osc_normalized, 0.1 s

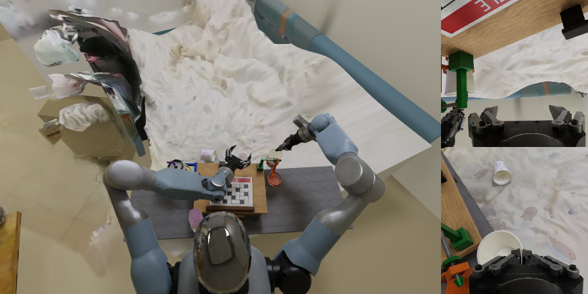R 583 -307 235, 17 47 -86, 82 -56 -15, 4. L 551 -128 299, 81 -49 -33, 55 83 12, 82. Camera -92 0 1296, 56 -2 -83, -5 -100 -2

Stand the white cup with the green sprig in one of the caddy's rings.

[-0.001, -0.004, 0.001, 0.000, 0.000, 0.000, 1.00, 0.000, 0.000, 0.000, 0.000, 0.000, 0.000, -0.60]
